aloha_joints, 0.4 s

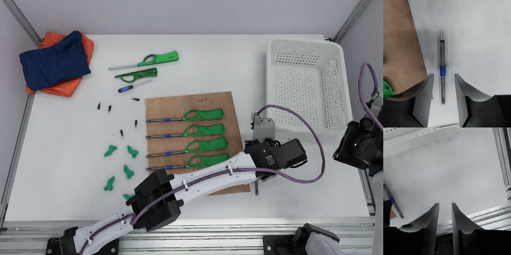R joints -22 65 61 -57 0 0, 226 -396 179, 44 -18 -88, -38 -92 -1, 20. L joints -69 148 138 -61 -22 -63, 229 -207 45, 45 -16 -88, -7 -99 14, 26. Camera 10 10 870, 39 -2 -92, -1 -100 1
[-1.213, 2.579, 2.412, -1.068, -0.386, -1.103, 0.29, -0.386, 1.132, 1.064, -0.999, -0.005, 0.003, 0.22]

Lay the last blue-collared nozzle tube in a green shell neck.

[-1.222, 2.580, 2.411, -1.085, -0.419, -1.125, 0.29, -0.389, 1.129, 1.079, -1.003, 0.010, 0.005, 0.21]
